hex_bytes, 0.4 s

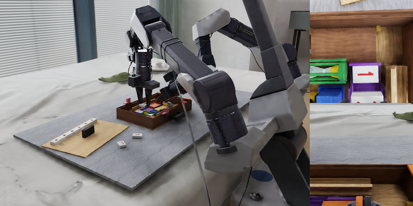R 22 375 1156, -64 60 48, 61 1 79, 15. L -42 365 1082, 0 100 0, -79 0 61, 29. Camera 436, 0 32 95, 100 0 0

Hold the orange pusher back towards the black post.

8117F17EC800800800FFF800800800800800800FFF
